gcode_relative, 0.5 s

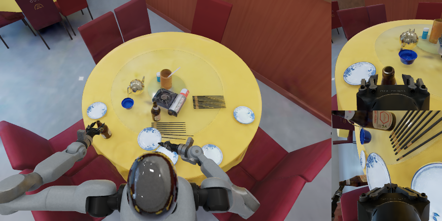R 383 16 130, 43 74 -51, -26 -44 -86, 3. L 519 423 192, 86 -15 -50, -17 -99 0, 60. Camera -95 -38 1352, 52 0 -86, -2 -100 -1

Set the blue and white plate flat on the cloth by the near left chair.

T1 G91 G1 X0.0 Y0.0 Z0.0 A0.0 B0.0 C0.0 S0.0
T2 G91 G1 X-50.8 Y-1.9 Z25.4 A-1.7 B0.4 C0.1 S25.5
